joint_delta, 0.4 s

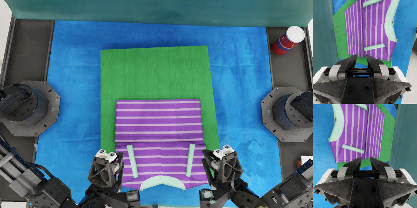R joints 47 8 18 -45 75 47, -161 -124 163, 51 45 -73, 77 12 62, 27. L joints -46 13 9 41 82 -50, -175 118 169, 56 -36 -75, -80 0 -60, 27. Camera -157 33 816, 23 -2 -97, 2 -100 2

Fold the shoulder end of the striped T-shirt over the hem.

R449460502634366433501 L536452529395353533501
